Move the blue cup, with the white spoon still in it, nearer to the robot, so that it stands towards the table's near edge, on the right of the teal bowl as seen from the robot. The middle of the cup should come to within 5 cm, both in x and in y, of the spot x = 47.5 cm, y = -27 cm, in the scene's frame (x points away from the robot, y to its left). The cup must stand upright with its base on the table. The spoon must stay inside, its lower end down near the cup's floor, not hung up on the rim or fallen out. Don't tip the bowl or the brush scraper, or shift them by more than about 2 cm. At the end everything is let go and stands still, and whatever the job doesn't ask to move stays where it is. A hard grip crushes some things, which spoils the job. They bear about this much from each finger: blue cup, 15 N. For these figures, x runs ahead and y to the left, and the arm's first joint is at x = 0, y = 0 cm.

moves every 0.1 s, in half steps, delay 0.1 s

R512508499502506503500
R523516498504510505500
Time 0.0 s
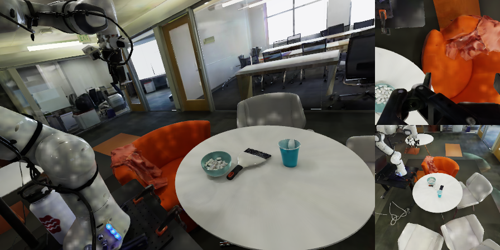C521 R416516449474595517444471578085e378463332

R546532496507520510500
R566544496512530513500
R591562496518542522500
R609574493522550524500
R623586490524558527500
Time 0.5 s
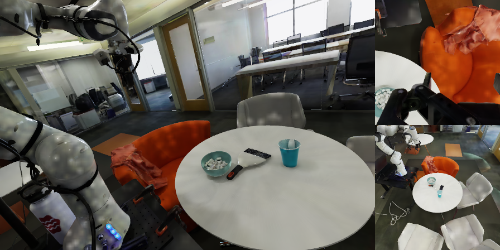C521 R426523449470592525459464584085e378463332

R632592488525560528500
R635596489527562530500
R638598489527562530500
R639600488527562530500
R642600489525562528500
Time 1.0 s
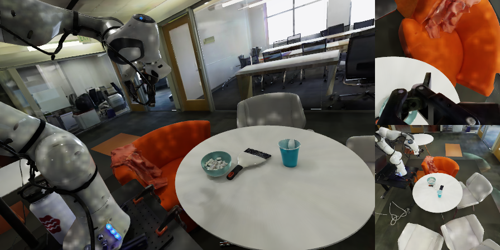C521 R448538446468582548496449586085e381461335

R644600487525562528500
R644600487524562530500
R647602488523562528500
R650604486523562528500
R652606484523562528500
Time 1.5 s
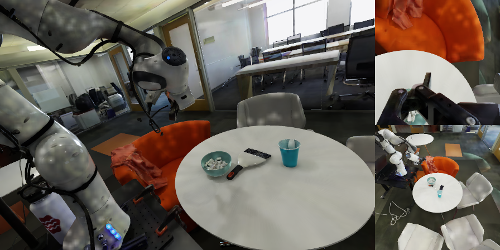C521 R476558443479565573544439566085e398458346

R659606484522562526500
R663608483520562528500
R666610484520562528500
R663610486521560529500
R662610485523560528500
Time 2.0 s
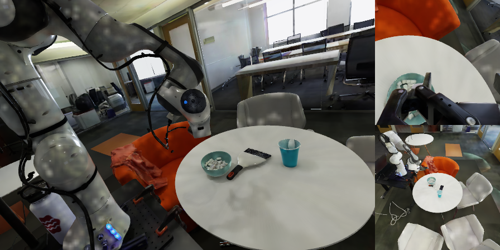C521 R501577439502551586576444532085e419460360

R662610482524560527500
R661612480524560527500
R660612479524560527500
R658614477524560527500
R656614476527562530500
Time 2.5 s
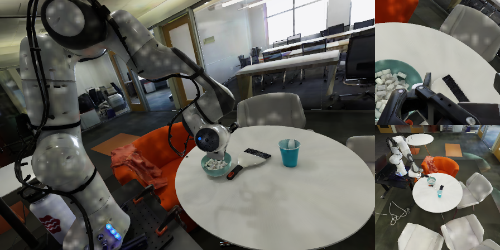C521 R527597434528542586590457491085e441472374

R654616478527562530500
R652616474528562532500
R651616473529562531500
R644614470528560529500
R639614467525558528500
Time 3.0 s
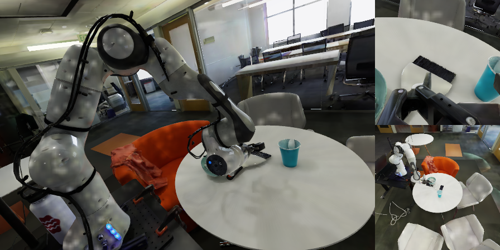C521 R549615428551537577586476455085e457488382

R620602468522550526500
R605590471518544524500
R584566479514536519500
R567548484511528515500
R547528490509520509500
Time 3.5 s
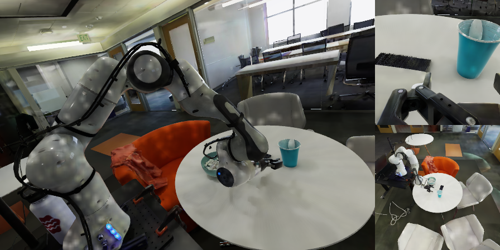C521 R568634422568537563570495428085e468506384

R533514494505512506500e514520485
R522506496504508505500e511510485
R518500494502508503500
R515498494502506503500
R512500496
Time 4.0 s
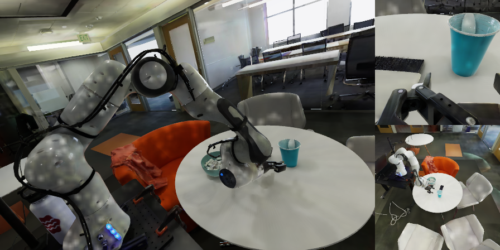C521 R571637421570537561566499425085e470509383

R510500497
R507500500
R504500499
hold
hold
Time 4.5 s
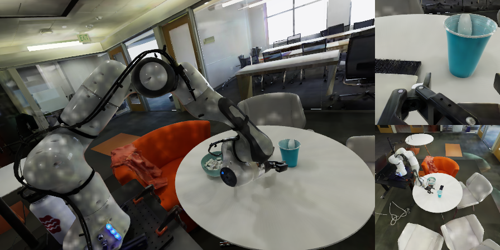C521 R573636421571538560565500424085e470510382

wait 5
R508510501
R518520502
R538538505
R554554506500498500500
R569564514500496500500
R578568520499494498500e532612489
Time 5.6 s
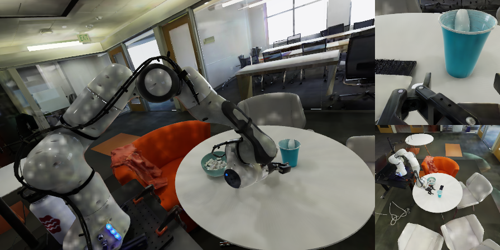C521 R578640421571537559564501423085e472515382

R561554520497492500500e525588487
R559540531498492501500
R561526540498492501500
R558514547498494501500
R555510552497494500500
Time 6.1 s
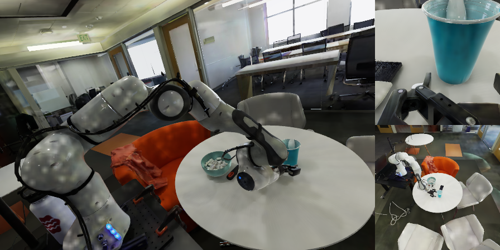C521 R589648425571537560564501423085e476529382

R544510547497494500500
R536512543497492500500
R525514538497492500500
R519512536497492500500
R509510530496492501493
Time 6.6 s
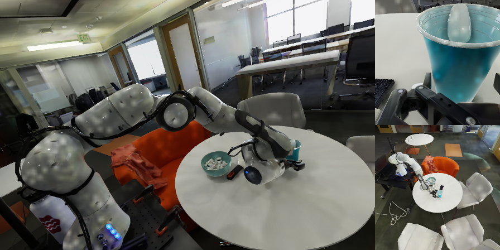C521 R596648430571537560564501423085e476537383

R500508524496492501493
R497496520496494501494
R494488516496494501500
R495478514496494501500
R494472512496494501500e500470497
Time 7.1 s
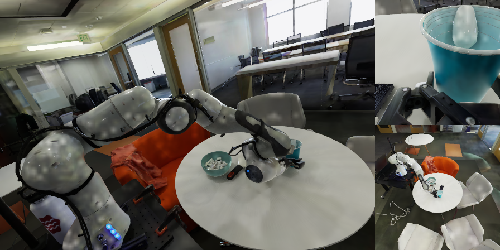C521 R598648433571536560564501423078e476539383

R491462511497494502500e500458497
R490454510497494502500
R487452507497494502500
R485454503497494502500
R480466502497492502500
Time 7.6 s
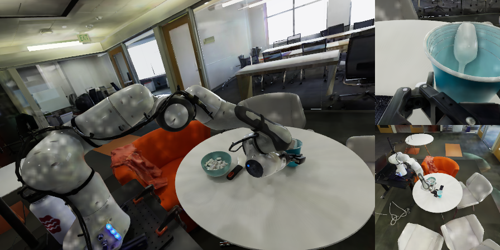C521 R600642434572536560564500423078e476537383

R477478502497492502500
R477488502497494502500
R477492502497494502500
R478494504497494502500
R481492504497494502500
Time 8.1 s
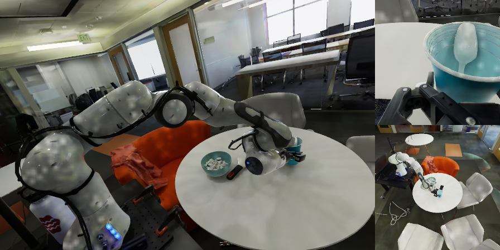C521 R599640434571536560564500423078e475533383

R484490504497494502500
R487492502
R492498499
R496502498
R499504498
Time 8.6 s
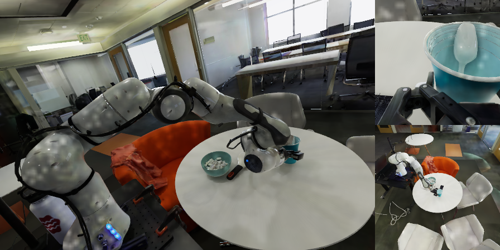C521 R597638434569538561566499425078e475530383

R500504500
hold
R504500502
R504500502
R504500502
R504500502
R504500502
R504500502
R493500493502496499500
R484498484502494499500
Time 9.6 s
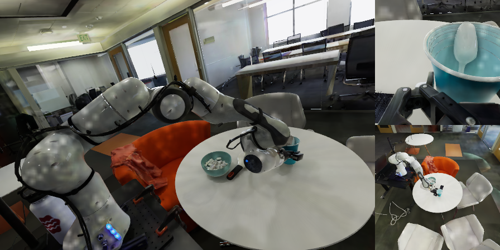C521 R597638434569539561566500425078e475530383

R460498465502488499500
R437498447500484500500
R412492430500478500500
R396486417498474501500
R384480411497472500500
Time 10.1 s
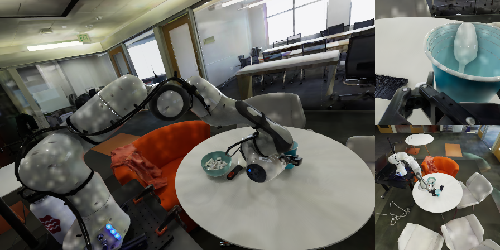C521 R590640428563537568573501432078e476525378

R379478407497470500500
R374476408496470498500
R374478411498470497500
R377478411498470497500
R378480413498470497500
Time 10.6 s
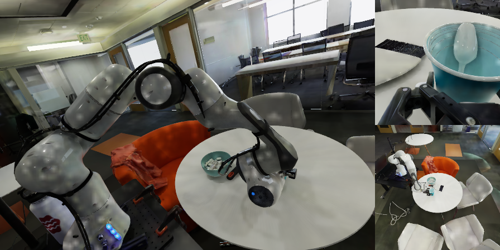C521 R571639412548538579585502447078e476514369

R382482412498472497500
R385482413499472496500
R388484413499472496500
R391486414498472494500
R404490421498474494500
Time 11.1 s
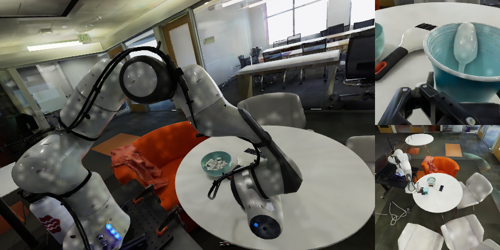C521 R550639396531538587594503465078e475509361

R414492429498476494500
R436502445498482494500
R454510460498486494500
R472518475498490494500
R487526485498494494500
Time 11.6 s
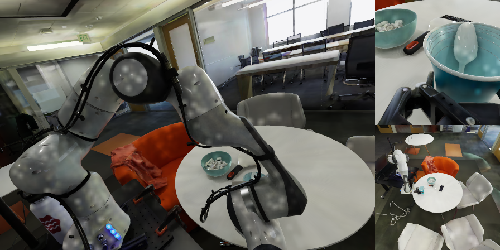C521 R536640385520538590597503477078e475508356

R495534489498496494500
R500538490498496494500
R506538491500498493500
R510538490500498493500e513538488
R515528489500500493500
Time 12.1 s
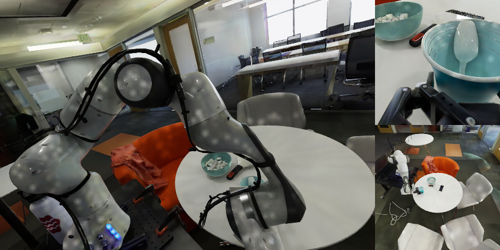C521 R532645385518538591598503479078e476511355

R517520490500500493500
R516512488500500493500
R516508491500500493500
R514508492498500494500
R513508491498500494500
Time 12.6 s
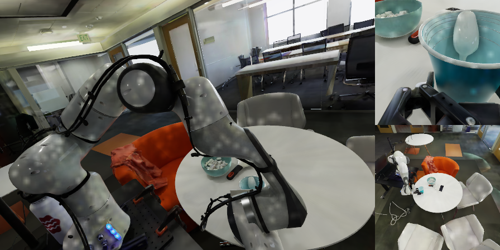C521 R533647385518538591598503479078e477514354

R511508492
R508506494
R505506496
R502502499
R503500500
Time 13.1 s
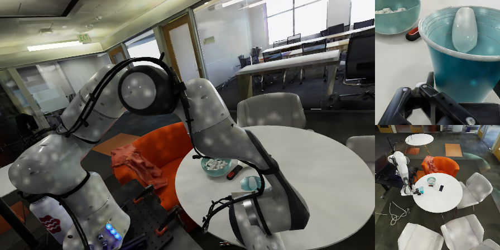C521 R534648384519538591598500480078e477515354

hold
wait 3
R497498492500500500507
R492500481500500500507
R488498462500500500506
R482498444
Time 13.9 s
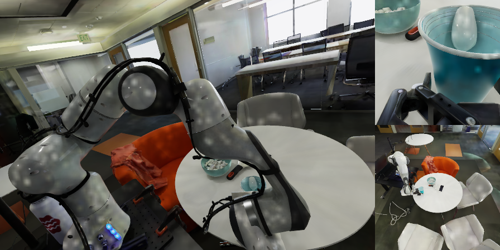C521 R534648383519538591598500479085e477515353

R475486424
R468472415
R466452416
R467436423
R471426439
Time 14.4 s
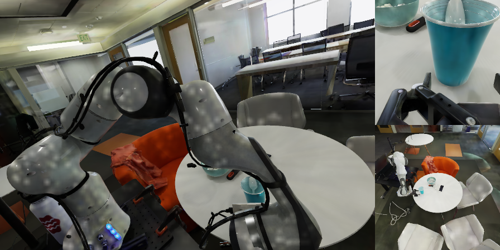C521 R533646369521538590597499478085e477514348

R473422455
R473430473
R473440483
R474456494502498506500
R474468499502498506500
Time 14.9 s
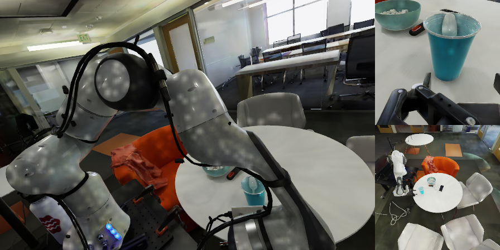C521 R532638361521538590598497478085e475509345

R477476502502498506500
R477480502502496506500
R478480501502496506500
R481480501502496506500
R486482501
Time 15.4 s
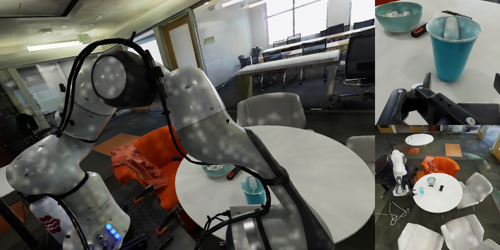C521 R530636361520538590598498479085e474507345

R490486500
R494492499
R497498502
hold
R500504503
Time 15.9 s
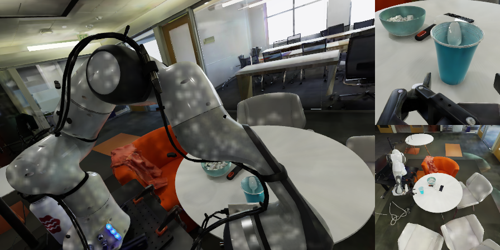C521 R529634360519537591598500479085e473505345

R501504502
R501504502
R501504502
R502504499
R502504499
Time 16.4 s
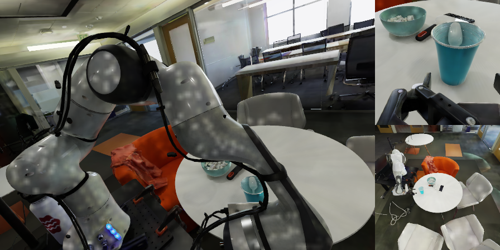C521 R529634361519537591598500480085e473505345

R503504498
R502504499
R502504499
R502504499
R502504499
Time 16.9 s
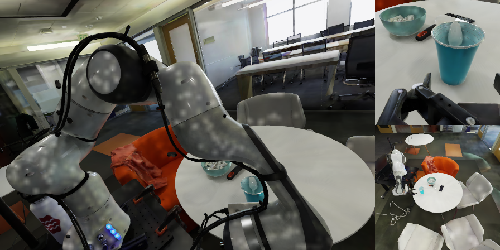C521 R529634361519537591598500480085e473505345

R502504499
R502504499
R502504499
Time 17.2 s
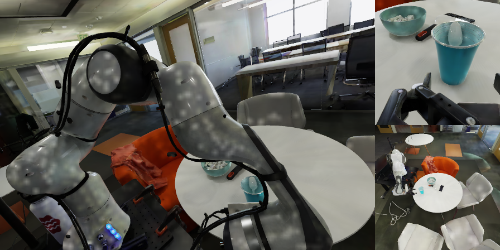C521 R529634361519537591598500480085e473505345

R502504499
R503504500
done
